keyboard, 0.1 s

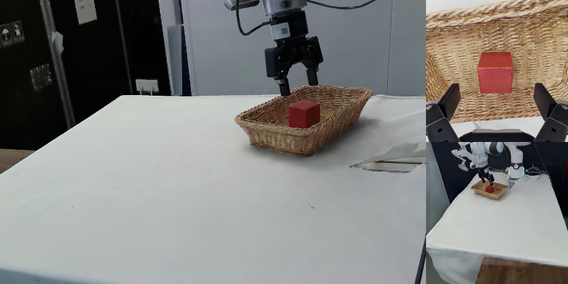R 163 296 962, 13 98 -17, 77 1 64, 89. Camera 392, -3 38 92, 100 9 0

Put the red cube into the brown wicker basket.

> r10
